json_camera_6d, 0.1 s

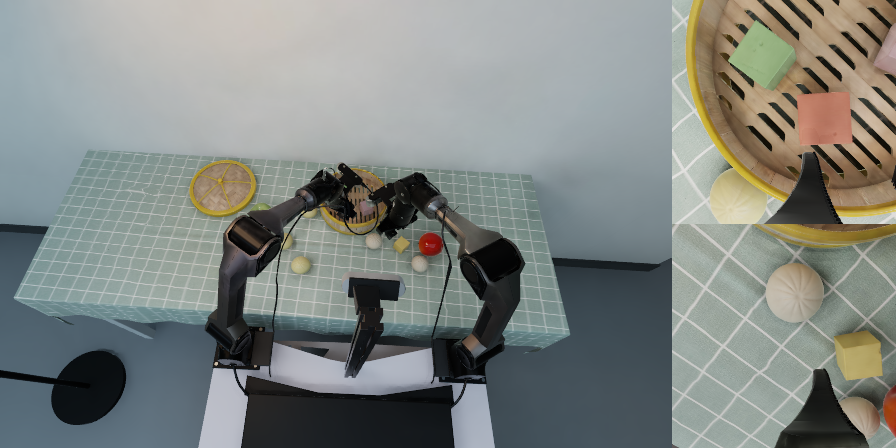R 168 16 1030, -4 46 89, 82 -49 29, 47. L 12 -58 1089, 15 16 98, 71 67 -22, 47. Camera 1024, 1 -48 -88
{"right": {"position": [0.168, 0.016, 1.030], "rotation": [-0.567, -0.741, 0.360, 0.823, -0.490, 0.288], "gripper": 0.047}, "left": {"position": [0.012, -0.058, 1.089], "rotation": [0.691, -0.722, 0.018, 0.708, 0.672, -0.219], "gripper": 0.047}}

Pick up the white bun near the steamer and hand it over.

{"right": {"position": [0.168, 0.015, 1.030], "rotation": [-0.568, -0.740, 0.361, 0.822, -0.491, 0.287], "gripper": 0.047}, "left": {"position": [0.010, -0.045, 1.067], "rotation": [0.730, -0.656, -0.192, 0.636, 0.755, -0.161], "gripper": 0.074}}
